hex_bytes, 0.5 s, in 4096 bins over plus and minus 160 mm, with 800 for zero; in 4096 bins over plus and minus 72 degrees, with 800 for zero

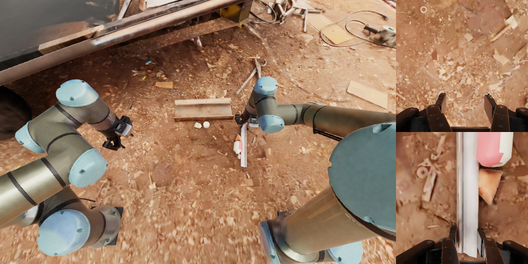R 245 742 396, 0 100 1, -99 0 14, 31. L -309 616 261, 0 100 0, -35 0 -93, 56. Camera 759, 0 90 44, 100 0 0

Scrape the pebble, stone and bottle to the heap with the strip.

82EB3B7FC7FE7F8732FFA8008008008008008005BA
